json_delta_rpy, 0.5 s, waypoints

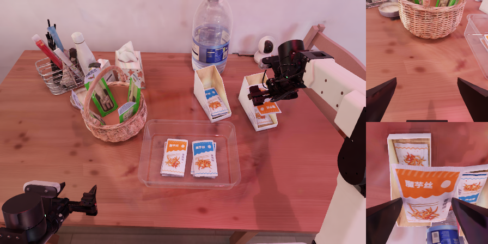R 476 -275 136, 41 9 -91, -21 98 0, 68. L 216 271 91, 81 -14 -57, -13 -99 6, 88. Camera -20 0 696, 59 -2 -80, -3 -100 0

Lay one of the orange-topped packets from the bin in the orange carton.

{"right": {"position": {"x": 18.0, "y": -11.9, "z": 3.1}, "rotation": {"roll": 0.5, "pitch": 0.0, "yaw": 0.7}, "grip": 0.57}}
